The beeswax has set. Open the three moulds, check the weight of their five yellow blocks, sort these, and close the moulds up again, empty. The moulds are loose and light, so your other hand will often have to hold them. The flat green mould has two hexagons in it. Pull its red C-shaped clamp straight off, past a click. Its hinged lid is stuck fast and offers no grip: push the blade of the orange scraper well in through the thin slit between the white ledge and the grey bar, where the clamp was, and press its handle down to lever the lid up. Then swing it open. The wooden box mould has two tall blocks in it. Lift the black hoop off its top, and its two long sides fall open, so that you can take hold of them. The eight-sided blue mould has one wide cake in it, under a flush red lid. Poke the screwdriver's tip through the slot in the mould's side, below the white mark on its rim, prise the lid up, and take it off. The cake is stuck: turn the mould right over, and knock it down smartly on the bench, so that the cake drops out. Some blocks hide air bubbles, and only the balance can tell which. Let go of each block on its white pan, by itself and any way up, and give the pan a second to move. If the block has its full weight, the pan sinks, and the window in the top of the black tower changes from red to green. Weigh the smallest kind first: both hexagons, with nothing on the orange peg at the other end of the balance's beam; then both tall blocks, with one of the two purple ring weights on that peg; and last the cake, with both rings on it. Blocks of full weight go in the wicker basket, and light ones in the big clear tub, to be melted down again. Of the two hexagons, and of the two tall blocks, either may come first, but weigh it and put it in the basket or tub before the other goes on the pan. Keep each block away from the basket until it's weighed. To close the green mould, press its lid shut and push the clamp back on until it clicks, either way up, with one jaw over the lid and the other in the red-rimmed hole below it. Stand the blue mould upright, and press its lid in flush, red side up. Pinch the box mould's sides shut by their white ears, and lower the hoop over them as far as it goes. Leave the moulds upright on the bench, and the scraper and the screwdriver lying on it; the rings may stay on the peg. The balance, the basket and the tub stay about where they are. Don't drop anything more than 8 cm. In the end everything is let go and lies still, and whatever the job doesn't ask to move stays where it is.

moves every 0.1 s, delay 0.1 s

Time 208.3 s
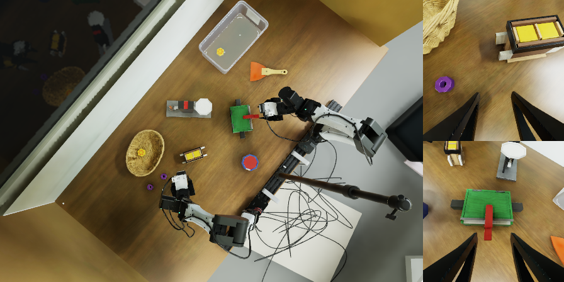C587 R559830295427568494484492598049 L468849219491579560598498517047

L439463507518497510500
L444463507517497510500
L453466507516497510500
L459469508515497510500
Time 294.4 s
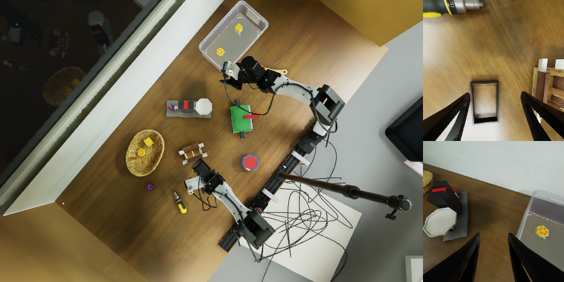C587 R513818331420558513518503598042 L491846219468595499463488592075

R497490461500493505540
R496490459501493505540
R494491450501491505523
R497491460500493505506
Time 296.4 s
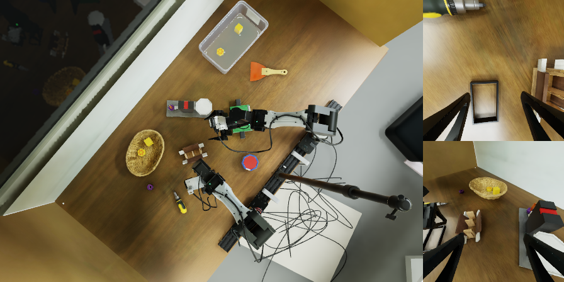C587 R500817271413544477475502597087 L491846219468595499463488592075

R491496468501496504500
R489495466501496505500
R488498459500494505500
R492499467500495504500
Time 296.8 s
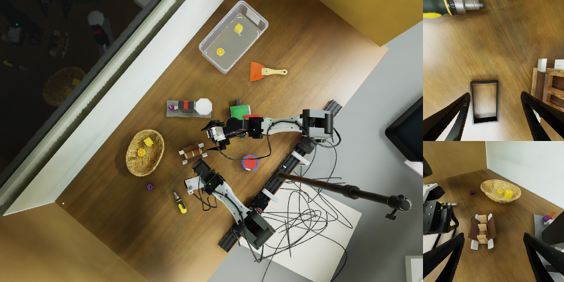C587 R497818260414542470467500595087 L491846219468595499463488592075

R496512477500497502500
R498523483501499501500
R501533482501498500500
R504534484
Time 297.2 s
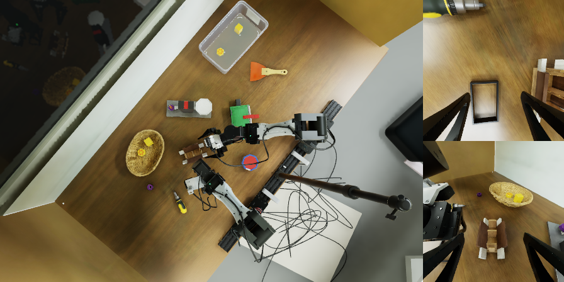C587 R494822252414538466462499593087 L491846219468595499463488592075

R505532493
R505530500501502498500
R504528503
R505526504501503499500
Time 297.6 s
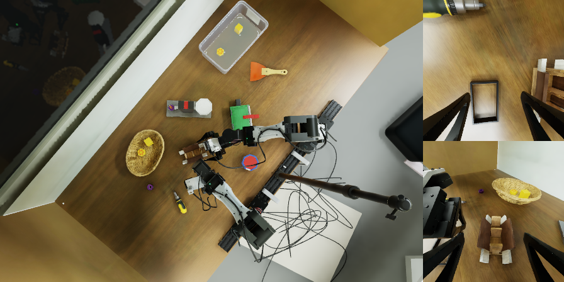C587 R493828250415538464461499592087 L491846219468595499463488592075

R505522505501503499500
R506520505501503498500
R506518505501503498500
R506516505501503499500
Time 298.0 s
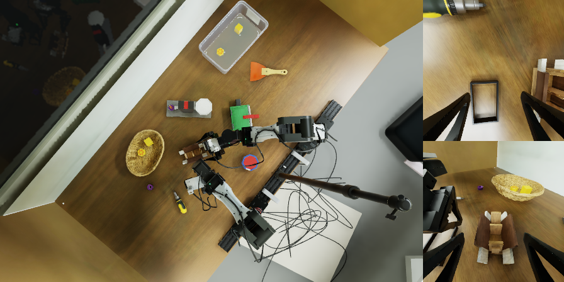C587 R492834250414537464461499592087 L491846219468595499463488592075

R506516506501503499500
R506517507501503498500
R506515507501503498500
R507511506501503498500
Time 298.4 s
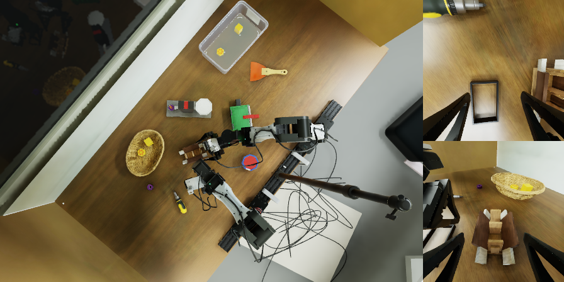C587 R492837250414537465461498592087 L491846219468595499463488592075

R507508505
R507507505
R506507505
R507507504
R505505504
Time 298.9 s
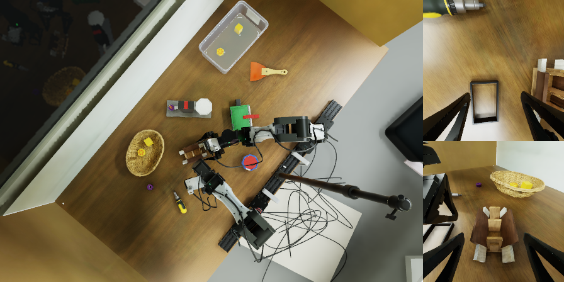C587 R493838250414537465462498593087 L491846219468595499463488592075

R503502503
hold
R500498501
R500498500
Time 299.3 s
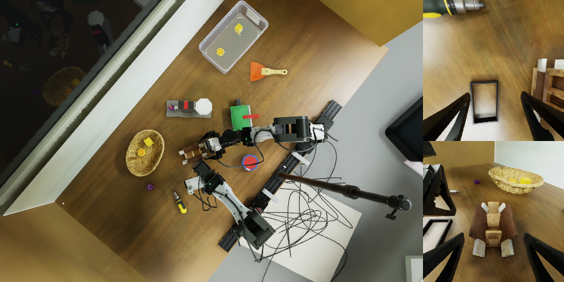C587 R494840251414539467464498593087 L491846219468595499463488592075

R500497500
R500498500
R500497500
R500497500
R500497499
R500497499
R499497499
R501504500 L502508499499501497500
R501508500 L504514497497501495500
R503514500499500499500 L506518496496501494500
R503517500 L506517496495502494500
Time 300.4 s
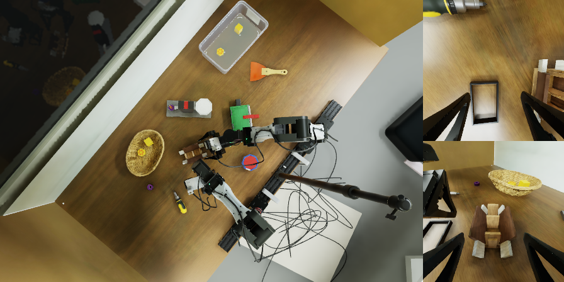C587 R494839251413536467464497593087 L491847219469595499462489592075

R504522500500500495500 L506515496496502495500
R504523500500500495500 L505514496496502495500
R504522500500500495500 L506515495495502495500
R504523500500500495500 L506516495495502495500
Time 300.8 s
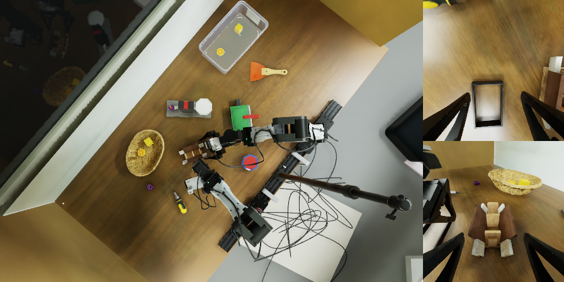C587 R494840251413537467464497593087 L492850218473596497462492592075

R504522500500500495500 L506515495495501495500
R504522500500500495500 L506515495495501495500
R504520500500500495500 L505513496496501496500
R504518500500500496500 L504509497497501497500
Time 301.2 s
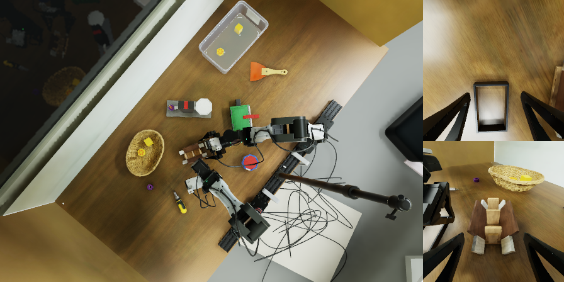C587 R494842251413538467464498593087 L493853217475597494462496593075

R504517500500500496500 L503507498498501498500
R504517500500500496500 L503507498498501498500
R503516500500500496500 L503507498498501498500
R503516500500500496500 L503507498497501498500
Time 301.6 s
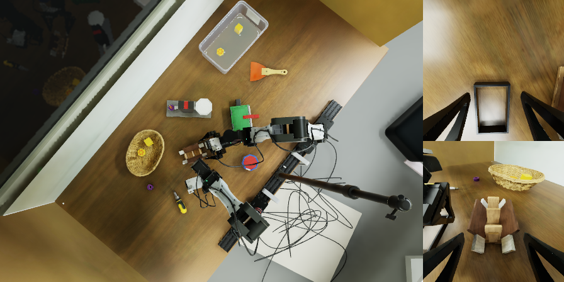C587 R494843251414539467464498593087 L493854217476597493462497593075

R502513500 L503505499498501498500
R501507500 L502503499
R500503500
hold
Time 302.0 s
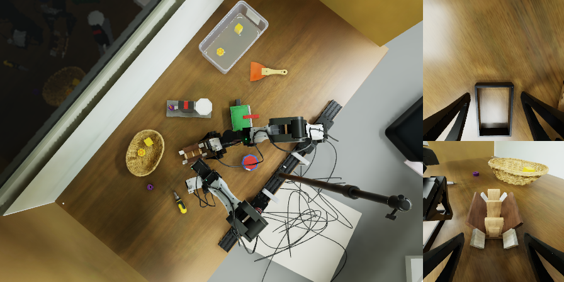C587 R495847252415541467464499593087 L494855217478597492462499593075

hold
R500500500499500500460 L501500500500501500460
R499499500499500500460 L500500500500501500460
R499499500500500500460 L500500500500500500460
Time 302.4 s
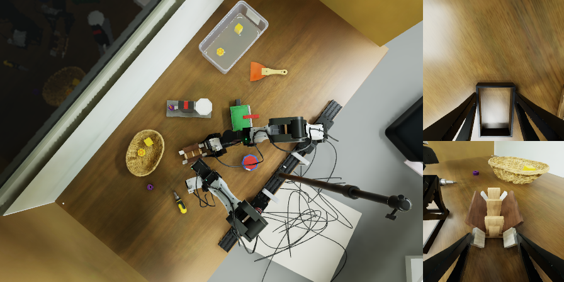C587 R495847252415542467464499593057 L494855217478597492463499593053

R499499500500500501460 L500500500500500500460
R499499500500499501460 L500500500500500500460
R499499500500499501460 L500500500500500500460
R499499500500500501460
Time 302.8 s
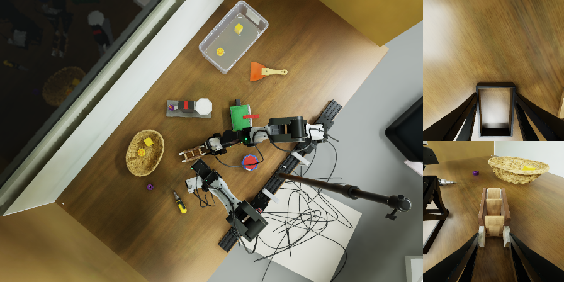C587 R495847252415542467464499593044 L494855217478597492463500593053

L497486505502500502490
L494472509504501503490
L493466510504501504490
L488462515506500506490
L489457513506500506490
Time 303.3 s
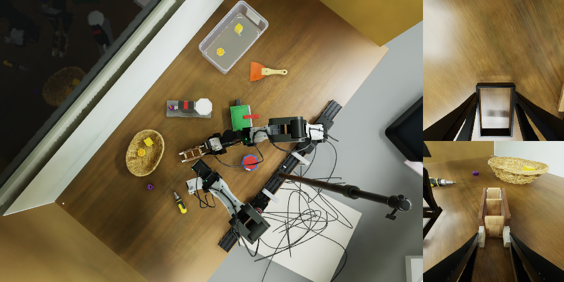C587 R495847252415541467464499593044 L495851216479597491463501593053

L493451510505500505490
L492445511505500505490
L489444520505501505490
L488447526504502504490
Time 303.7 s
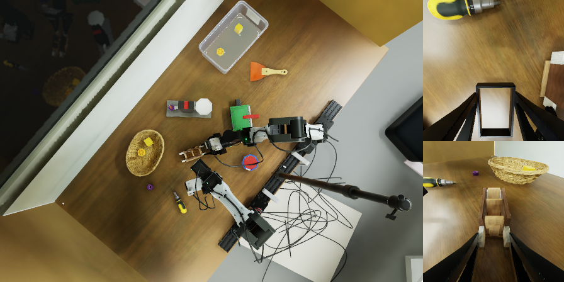C587 R495847252415541467464499593044 L495839216479597490464502593053

L490459525504502504490
L483472530504501504490
L478482533502500503490
L475485536502500503490
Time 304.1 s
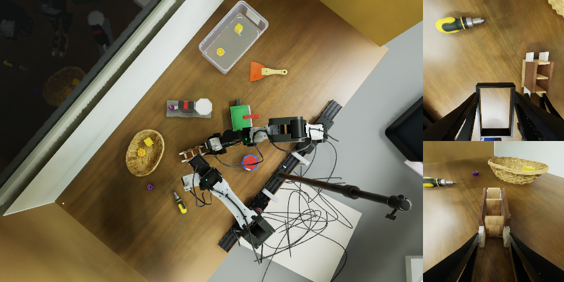C587 R495847252415541467464499593044 L492828222478597492467500594053

L473486539503500505490
L472488539503499505490
L472490539502499505490
L472493538502499504490
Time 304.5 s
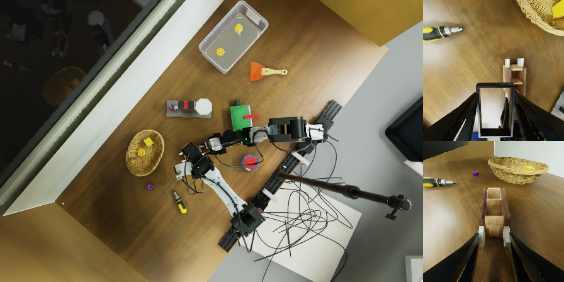C587 R495847252415541467464499593044 L484827233476597494468498595053

L472495538502499505490
L474497535502499505490
L485505522501498504490
L494509511501498503490
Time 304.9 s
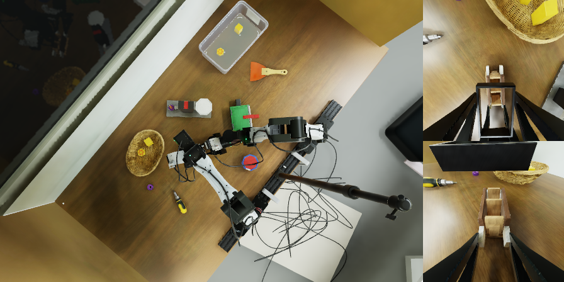C587 R495847252415541467464499593044 L475829245475597494469498595053

L499510504501497503490
L501513501500497502490
L503513499
L502510500
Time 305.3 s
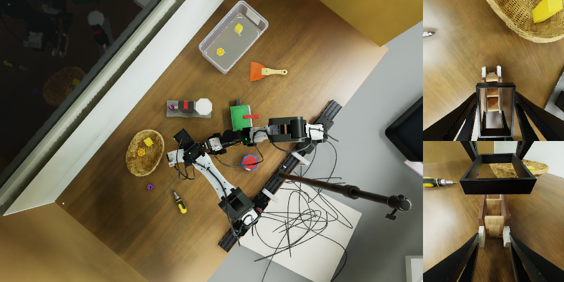C587 R495847252415541467464499593044 L475833246474597495468496595053

L502509500
L501509500
L501508500
L501509500
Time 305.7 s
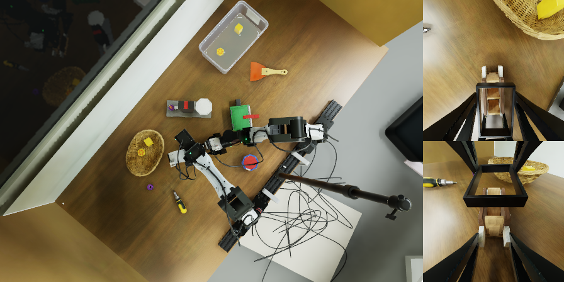C587 R495847252415541467464499593044 L476835246475597495468496595053

L501506500
L500504501
hold
hold
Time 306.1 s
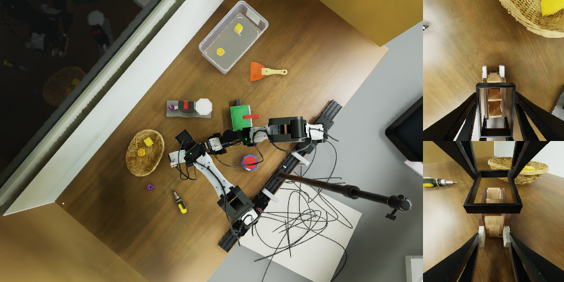C587 R495847252415541467464499593044 L476837246475597495468497595053

hold
L500504501499497501490
L500506501498496501490
L499508501498496501490
L498504501499497502490
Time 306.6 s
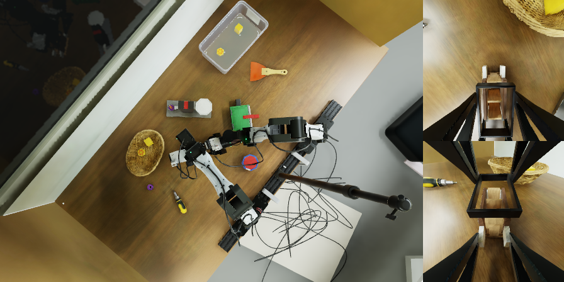C587 R495847252415541467464499593044 L476839246475596493466498594053

L498500502
L498497502
L499498501
L499498501
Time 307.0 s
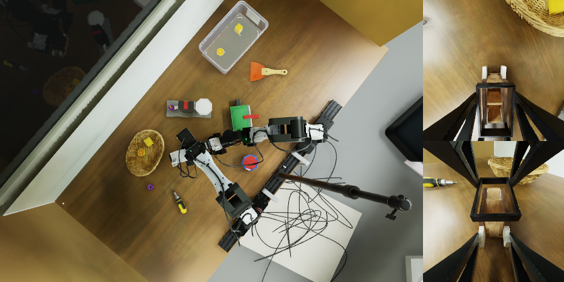C587 R495847252415541467464499593044 L476840246474596492464498593053

L499498501
L499498501
L499498501
L499498501
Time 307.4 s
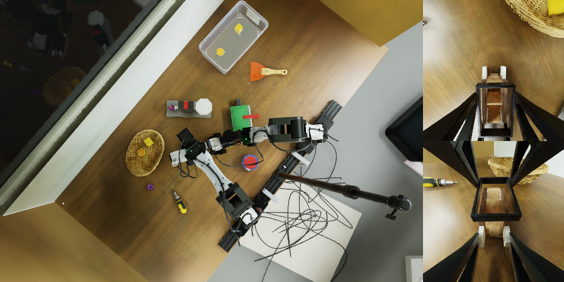C587 R495847252415541467464499593044 L476840246474596491464498593053

L499498501
L499498501
L499498501
L499498501
L500503500500500499490
L500506500499500498490
L501509499
L501508499
L501509499498500498490
L502511498497500497490
L502513497497500497490
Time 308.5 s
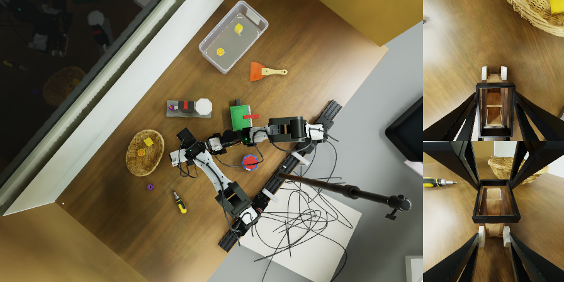C587 R495847252415541467464499593044 L476842246474596491464499593053

L502511498497500497490
L503509499499500497490
L503507500499500497490
L503506500499500497490
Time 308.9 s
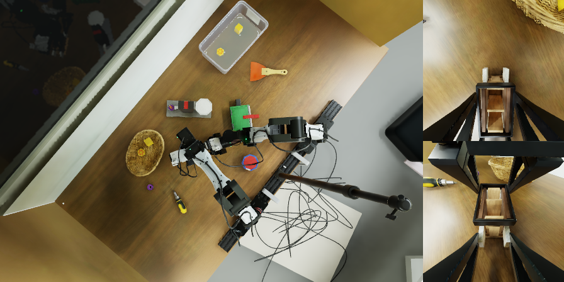C587 R495847252415541467464499593044 L476844245474596488464502593053

L503506500499500497490
L503505500
L503505500
L502503501
L502502502
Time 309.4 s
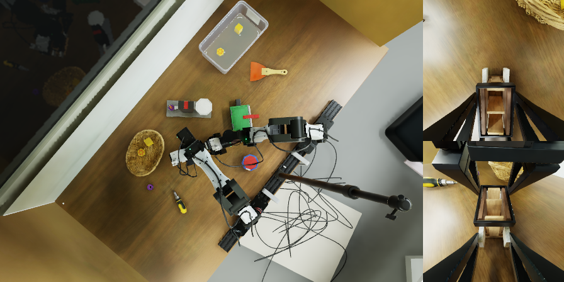C587 R495847252415541467464499593044 L476845245475596487464503593053

L502502501
L502502501
L501502501
L501502501
L501502501
L502502500
L502502500
L502502500
L502502500
L502502500
L502502500
R500499502 L502502500501500499517
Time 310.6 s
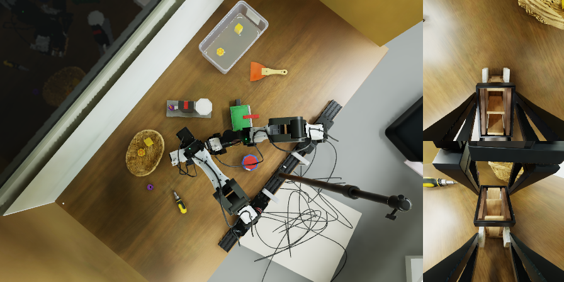C587 R495847252415541467464499593044 L476845245475596487464503593053

R499498503 L502502500501500499517
R500498502500500500526 L500487501504500502515
R500498501500500500526 L494468501505500508500
R500498500500500500522 L490456502507500511500
